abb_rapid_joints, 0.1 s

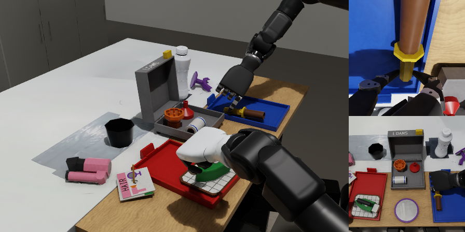R joints -90 -39 124 3 -40 -4 -13, 448 -109 19, 34 6 -94, -8 100 4, 18, tips 21 72 204, 16 113 201, 3 68 134, -20 76 137, -43 84 138. L joints 3 53 11 -31 7 6 -41, 314 281 119, 4 -69 -72, 98 -13 18, 31, tips 6 88 184, 10 140 181, 20 97 133, 42 104 129, 65 111 125. Camera 57 906 578, 45 -76 -48, -86 -51 1
T_ROB_R: MoveAbsJ [-90.3,-38.7,124.5,3.5,-39.6,-3.9,-12.8], vmax, fine, tool0;
T_ROB_R: g_MoveTo 18.3;
T_ROB_R: Set_thumb [20.9,72.0,203.6];
T_ROB_R: Set_index [16.4,113.4,201.4];
T_ROB_R: Set_middle [3.3,68.4,134.4];
T_ROB_R: Set_ring [-20.2,76.2,136.7];
T_ROB_R: Set_little [-43.0,84.5,138.0];
T_ROB_L: MoveAbsJ [2.8,53.2,10.5,-31.0,7.2,5.9,-41.1], vmax, fine, tool0;
T_ROB_L: g_MoveTo 31.3;
T_ROB_L: Set_thumb [6.1,88.1,184.3];
T_ROB_L: Set_index [9.6,139.9,181.4];
T_ROB_L: Set_middle [19.6,96.7,132.6];
T_ROB_L: Set_ring [41.8,103.6,128.8];
T_ROB_L: Set_little [64.6,110.9,125.4];

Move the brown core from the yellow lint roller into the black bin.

T_ROB_R: MoveAbsJ [-90.6,-38.9,124.6,3.1,-38.9,-4.1,-12.3], vmax, fine, tool0;
T_ROB_R: g_MoveTo 7.8;
T_ROB_R: Set_thumb [20.9,71.8,203.7];
T_ROB_R: Set_index [16.4,113.5,201.4];
T_ROB_L: MoveAbsJ [3.8,51.2,11.0,-33.4,9.7,7.2,-38.9], vmax, fine, tool0;
T_ROB_L: g_MoveTo 38.6;
T_ROB_L: Set_thumb [6.2,88.4,184.3];
T_ROB_L: Set_index [9.6,140.3,181.4];
